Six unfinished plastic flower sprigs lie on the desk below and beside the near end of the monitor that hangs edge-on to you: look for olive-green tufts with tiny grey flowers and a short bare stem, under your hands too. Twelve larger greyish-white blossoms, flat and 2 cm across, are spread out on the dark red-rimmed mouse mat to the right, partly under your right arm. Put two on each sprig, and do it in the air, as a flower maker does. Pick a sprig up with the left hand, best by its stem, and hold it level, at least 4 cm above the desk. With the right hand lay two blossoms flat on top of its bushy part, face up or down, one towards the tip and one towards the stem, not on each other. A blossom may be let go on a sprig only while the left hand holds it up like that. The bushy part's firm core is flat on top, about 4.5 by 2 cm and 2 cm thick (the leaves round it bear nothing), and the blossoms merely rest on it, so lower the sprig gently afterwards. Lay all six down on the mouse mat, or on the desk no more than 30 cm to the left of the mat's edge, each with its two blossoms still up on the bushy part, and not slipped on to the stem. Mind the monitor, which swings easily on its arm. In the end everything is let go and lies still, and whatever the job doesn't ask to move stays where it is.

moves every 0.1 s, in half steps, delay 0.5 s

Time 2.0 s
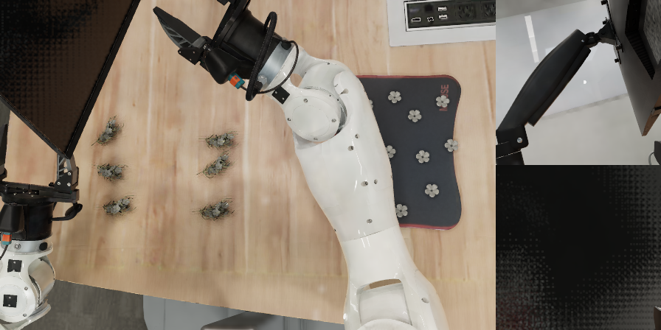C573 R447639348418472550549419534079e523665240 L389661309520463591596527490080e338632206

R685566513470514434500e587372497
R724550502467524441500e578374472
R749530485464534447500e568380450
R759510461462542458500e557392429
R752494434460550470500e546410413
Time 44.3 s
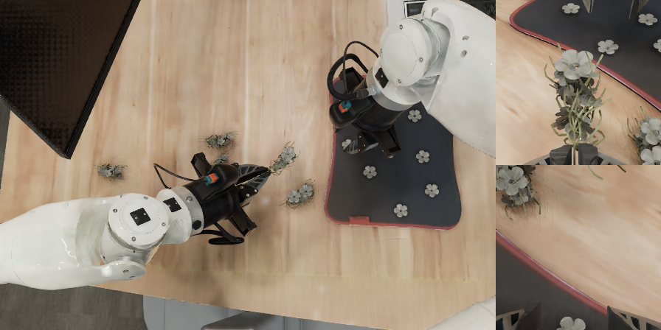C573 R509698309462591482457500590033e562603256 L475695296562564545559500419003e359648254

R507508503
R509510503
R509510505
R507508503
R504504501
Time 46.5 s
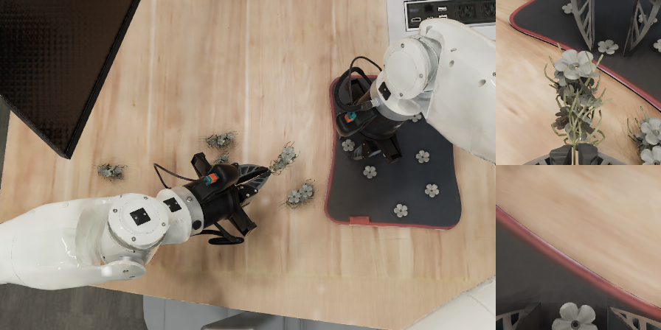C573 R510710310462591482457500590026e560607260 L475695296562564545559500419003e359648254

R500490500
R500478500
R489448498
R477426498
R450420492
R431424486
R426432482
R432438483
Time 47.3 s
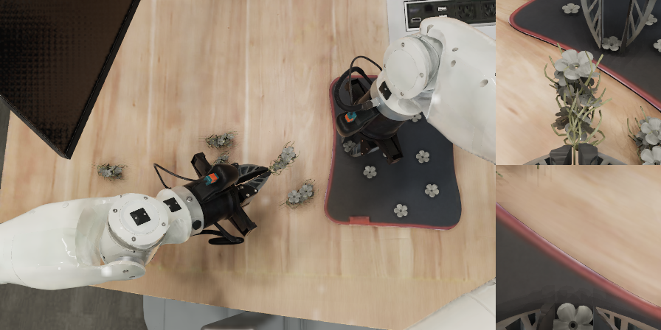C573 R510708309463591482457501590019e560607259 L475695296562564545559500419003e359648254

R453456488
R468470493
R485486496
R492492499
R498496500
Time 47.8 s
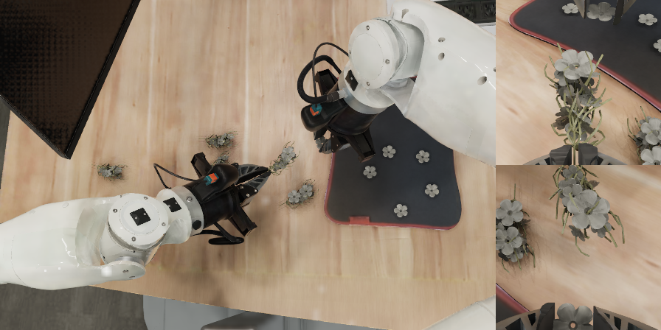C573 R497690306462591482458500591019e562602257 L475695296562564545559500419003e359648254

R498496502
R498496502
R498496500
hold
hold
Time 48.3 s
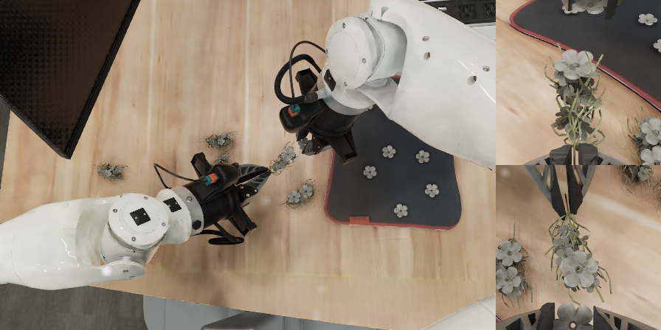C573 R492686304462591482457500590019e562600257 L475695296562564545559500419003e359648254

hold
R489502494
R478504490
R462506478
R450510472
R452514472
R461518476
R479518485
R492518491
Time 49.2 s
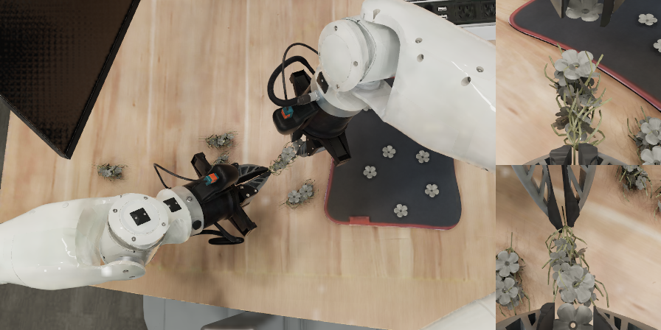C573 R489685303462591483458500591019e561600258 L475695296562564545559500419003e359648254

R499514496
R502508498
R502504500500500500516
R502502500500500500516
R502502500500500500513
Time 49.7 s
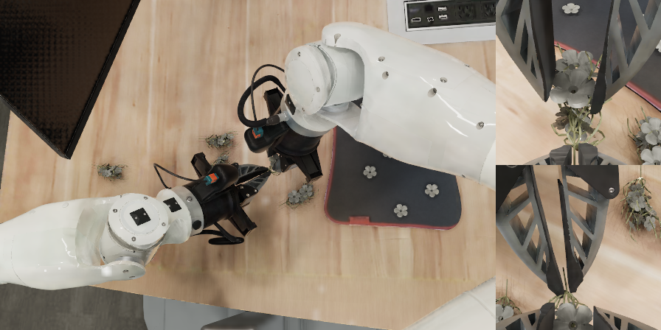C573 R480689299462591483457499590019e559602261 L475695296562564545559500419003e359648254

R500504500
R500504500
R502502500
hold
hold
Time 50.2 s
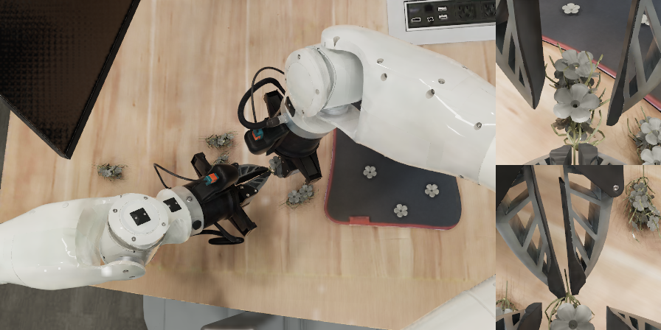C573 R480689298462591482457500590032e559602261 L475695296562564545559500419003e359648254

hold
R500488500
R500476500
R520474513
R541478523
R554488531 L500508500
R556494533 L500516500
R545496527 L500534498
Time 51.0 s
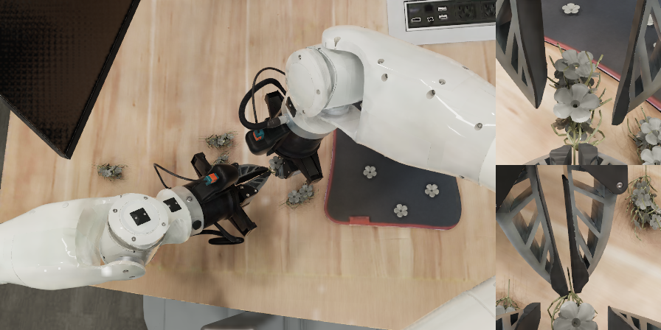C573 R480689298462591482457500590033e559602261 L475695296562564545559500419003e359648254

R530498519 L500544498
R516498509 L497538496
R509498505 L499532496
R502498502 L502528498
L500528498
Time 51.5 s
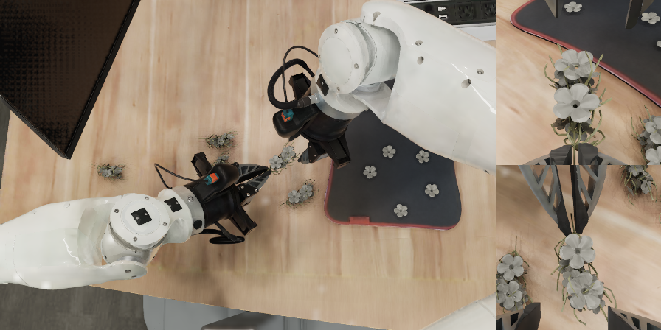C573 R491686303462591482457500590033e562601257 L475697297562564546559501419003e359648253

L500522498
L499518496
L499514496
L500514498
L500514498
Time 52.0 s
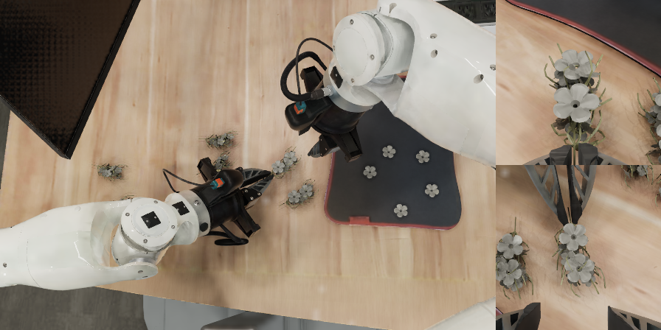C573 R494685305462591482457500590033e562600256 L475705297562564546559500419003e360649253

L500510498
L501510496
L502510498
L501508496
L500504498
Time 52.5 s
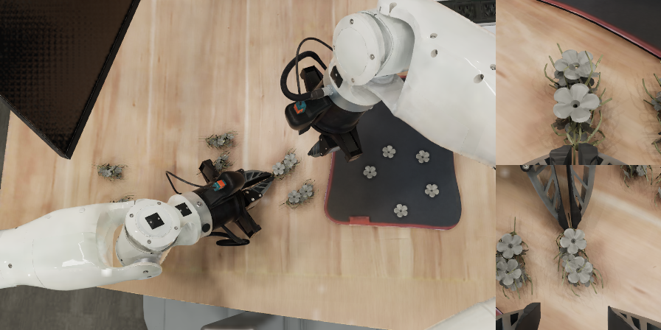C573 R494685305462591482457500590033e562600256 L475708297562564546559501419003e361650252

hold
hold
hold
R512504498 L500502498498502500521
R523508494 L500502498498502500521
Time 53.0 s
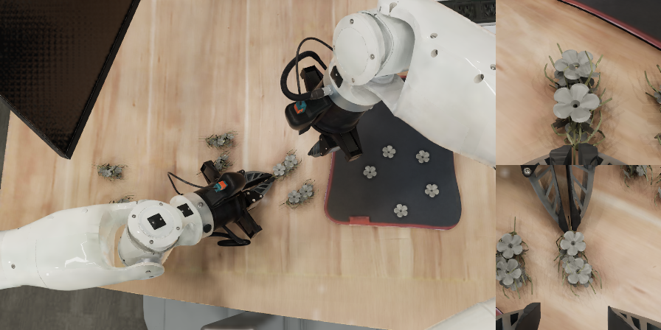C573 R494685305462591482457500590033e562600256 L475710297562564545559500419003e361650252

R541514489 L498500502500500500515
R552520485498498500500
R560524481 L491494495
R560524481500498500500 L484486491
R560522481 L469476485500502500500
R558522482498498500500 L455472484500506500500
R558522484 L445470487500510500500
R560522483500498498500 L446470491500510500500
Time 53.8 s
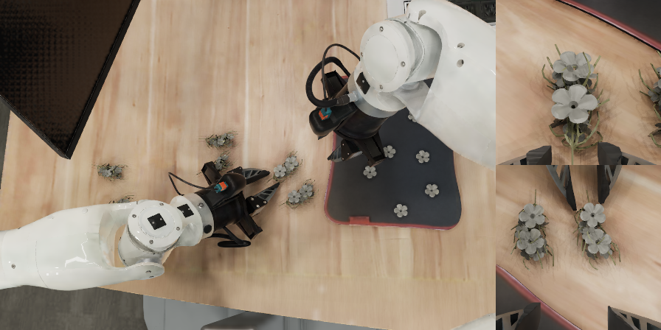C573 R503688303462591482456499590033e565601251 L475710296563564545558500419023e360650252

R562522481 L444474495500510500500
R560522481498498500500 L442476496502512500500
R560524481 L440482502502512500500
R560524483500498500500 L438488505500512500500
R560522481 L437498513500510500500
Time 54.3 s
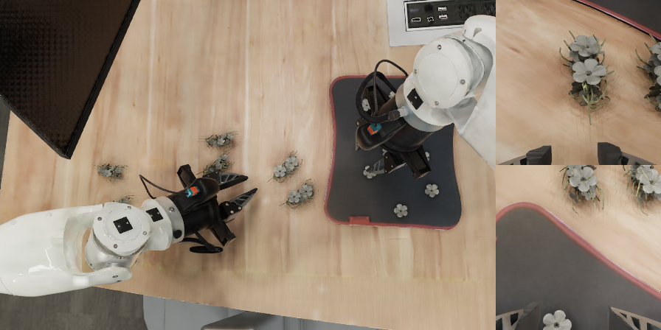C573 R518693299462591481454499589033e568602244 L465704293564564541554500416023e350642249

R554520484498498500500 L444504516502508502500
R537514490 L462506513500506502500
R529512491 L471508511500506500500
R527512491 L474508513
R527512489 L472510513500504502500
